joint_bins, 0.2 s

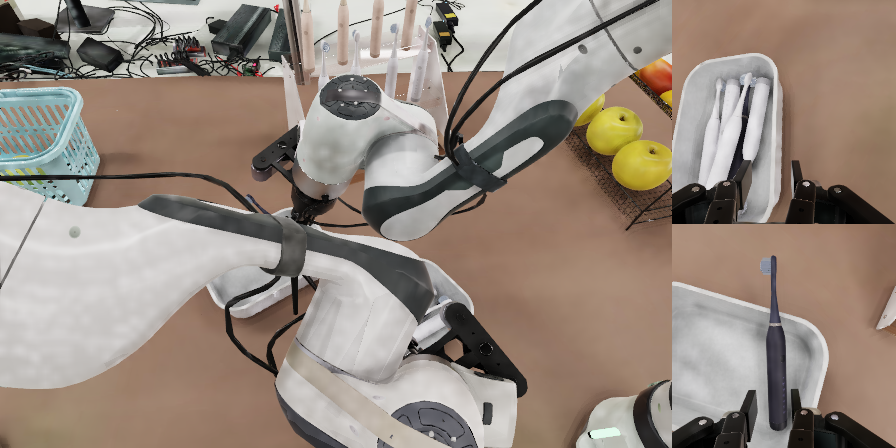R joints 8 28 45 -123 -47 155 38, 365 -18 121, 19 22 -96, 77 -64 0, 31. L joints -86 39 -4 -92 44 136 -63, 94 -208 132, 45 -22 -87, -78 -58 -26, 39. Camera -111 -69 769, 59 -1 -80, -2 -100 0

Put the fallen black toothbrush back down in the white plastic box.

138 141 117 139 119 130 133 89 128 128 128 128 128 128 128 112
